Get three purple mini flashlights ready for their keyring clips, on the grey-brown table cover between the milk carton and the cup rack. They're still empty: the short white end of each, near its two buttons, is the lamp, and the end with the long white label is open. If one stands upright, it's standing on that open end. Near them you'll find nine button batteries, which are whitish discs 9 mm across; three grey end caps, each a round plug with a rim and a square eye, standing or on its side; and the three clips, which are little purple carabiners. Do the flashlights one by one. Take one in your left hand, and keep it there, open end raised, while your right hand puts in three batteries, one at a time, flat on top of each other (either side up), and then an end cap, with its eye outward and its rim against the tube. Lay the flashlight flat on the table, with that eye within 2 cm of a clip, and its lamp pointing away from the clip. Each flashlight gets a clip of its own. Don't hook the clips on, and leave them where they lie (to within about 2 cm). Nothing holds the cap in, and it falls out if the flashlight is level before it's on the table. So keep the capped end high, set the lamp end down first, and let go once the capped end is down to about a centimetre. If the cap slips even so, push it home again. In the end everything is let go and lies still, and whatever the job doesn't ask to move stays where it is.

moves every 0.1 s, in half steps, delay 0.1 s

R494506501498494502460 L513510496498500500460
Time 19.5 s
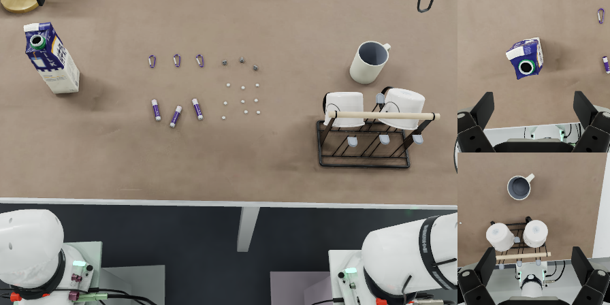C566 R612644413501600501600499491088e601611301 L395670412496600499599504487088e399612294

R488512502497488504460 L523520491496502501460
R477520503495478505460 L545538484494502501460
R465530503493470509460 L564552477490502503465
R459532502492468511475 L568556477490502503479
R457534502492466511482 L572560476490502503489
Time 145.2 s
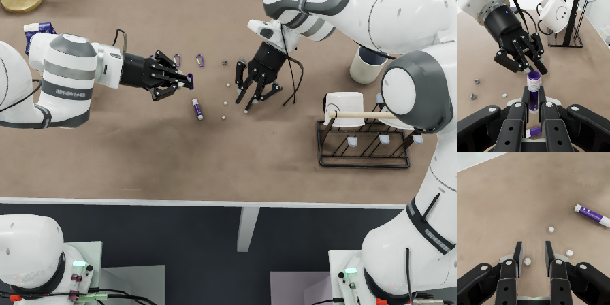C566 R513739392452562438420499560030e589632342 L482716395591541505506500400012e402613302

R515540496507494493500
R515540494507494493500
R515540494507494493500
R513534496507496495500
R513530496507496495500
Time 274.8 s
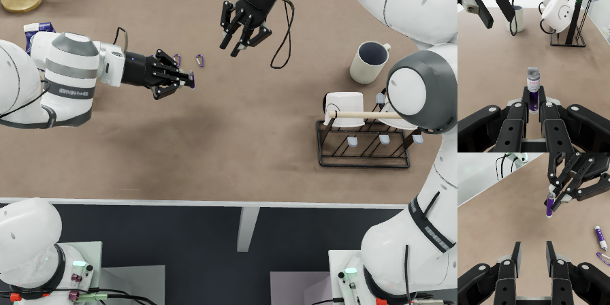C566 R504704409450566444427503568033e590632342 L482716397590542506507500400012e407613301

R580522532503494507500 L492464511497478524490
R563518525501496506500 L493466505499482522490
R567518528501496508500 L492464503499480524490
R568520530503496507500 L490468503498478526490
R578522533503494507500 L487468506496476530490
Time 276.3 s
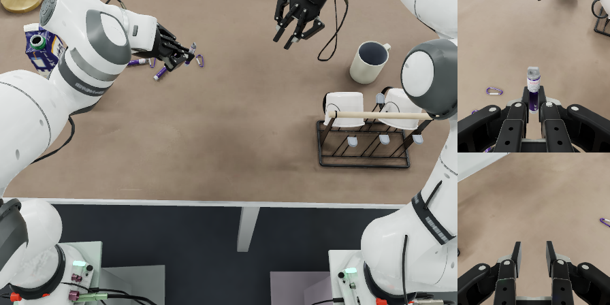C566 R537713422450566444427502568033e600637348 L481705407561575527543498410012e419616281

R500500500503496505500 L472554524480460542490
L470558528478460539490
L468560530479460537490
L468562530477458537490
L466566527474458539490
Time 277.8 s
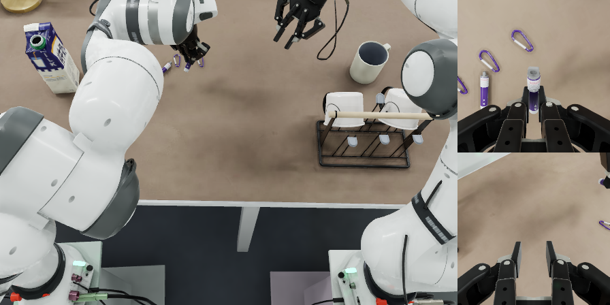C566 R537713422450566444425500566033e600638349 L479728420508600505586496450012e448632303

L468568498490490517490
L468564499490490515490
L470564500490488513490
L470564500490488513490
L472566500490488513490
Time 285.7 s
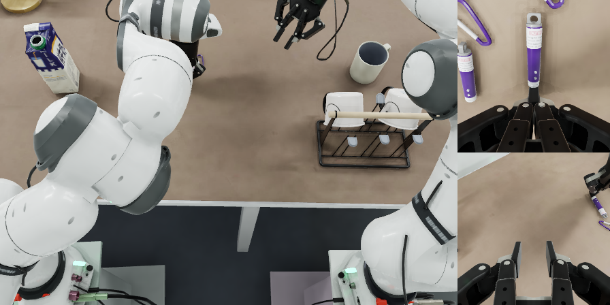C566 R537713422449566444426500567033e600637348 L471747412487596476590501456000e457647316

L501502504
hold
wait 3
L495490493
L493482489
L493474489
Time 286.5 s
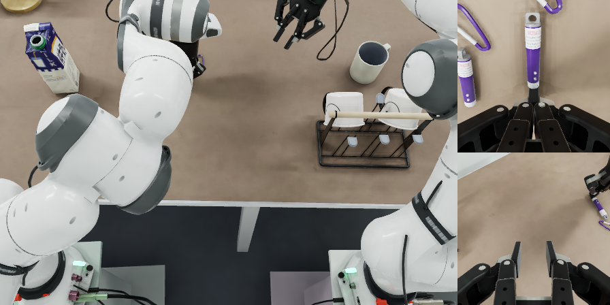C566 R537713422449566444426500567033e600637348 L471747413488596476589500455000e457647316

L496468485
L493450475
L489434464
L468416437496502501540
L450408414494502501540
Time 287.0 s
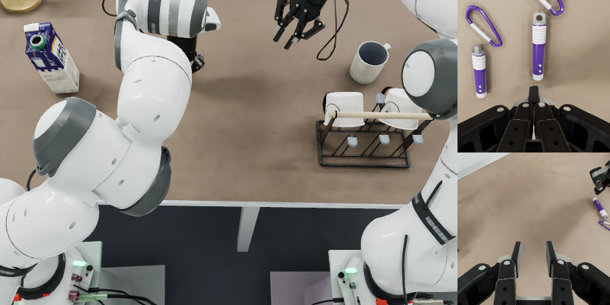C566 R537713422449566444426500567033e600637348 L470741414488597479589502455001e456645313

L429406387492500499540
L418412367490500497540
L435444386488500496535
L434456382486500496523
L428458381488502496511
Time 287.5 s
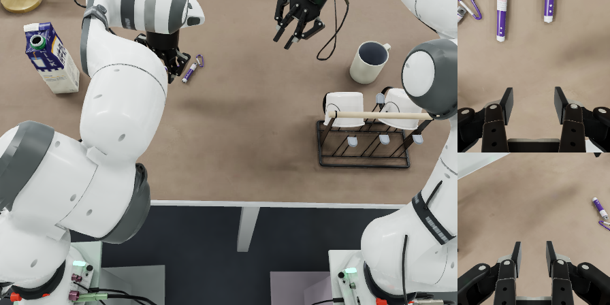C566 R537713422449566444426500567033e600637348 L461723402487597481589503455055e450634298

L415450375490500499500
L410444366488502500500
L410450364488502500500
L411456372488502502500
L420474394489502505500
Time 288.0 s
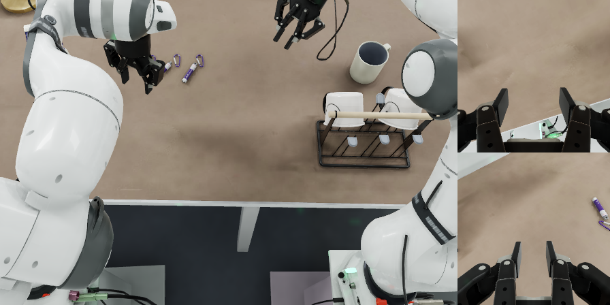C566 R537713422449566444426500567033e600637348 L449708385491598481589499455060e440626281

L427488415491502509500
L442508439492502513500
L454520453492500513500
L461526462490500513500
L462528466490500511500
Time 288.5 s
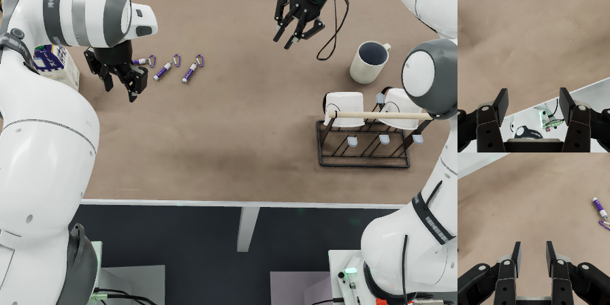C566 R537713422449566444426500567033e600637348 L444702376492598481589498455060e437626271

L464528467490500511500
L466528469488500510500
L471522474491500509500
L482514481495500505500
L493508491
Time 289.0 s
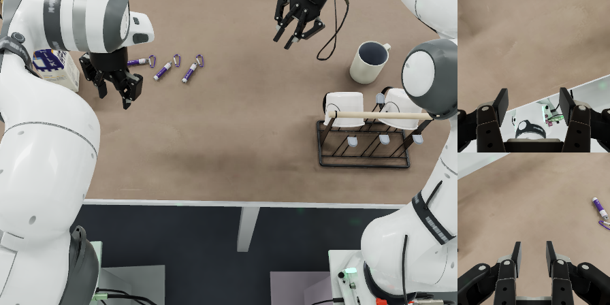C566 R537713422449566444426500567033e600637348 L440705373489597477589499455060e437627271

hold
hold
L500496502
L499498504
L501498504
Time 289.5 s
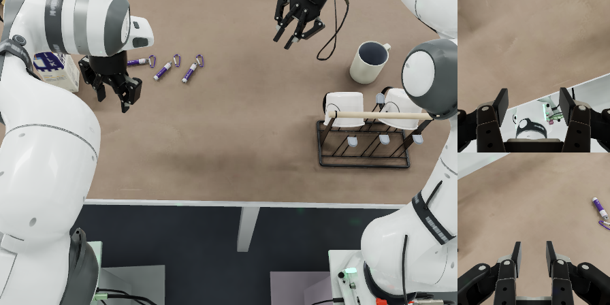C566 R537713422449566444426500567033e600637348 L439705372488596476589500455060e437627270

L502498502
hold
hold
hold
hold
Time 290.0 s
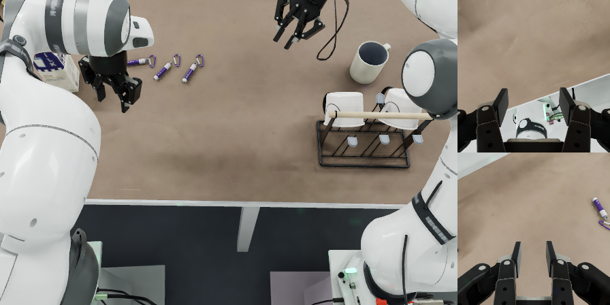C566 R537713422449566444426500567033e600637348 L439705372488596476589500455060e437627270

hold
hold
hold
hold
hold
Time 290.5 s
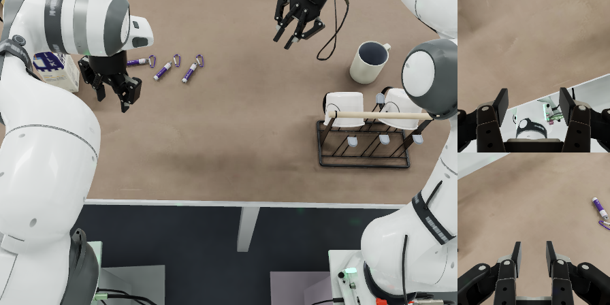C566 R537713422449566444426500567033e600637348 L439705372488596476589500455060e437627270

hold
hold
hold
hold
hold
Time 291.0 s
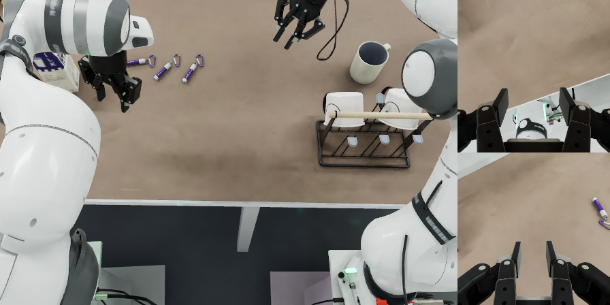C566 R537713422449566444426500567033e600637348 L439705372488596476589500455060e437627270

done
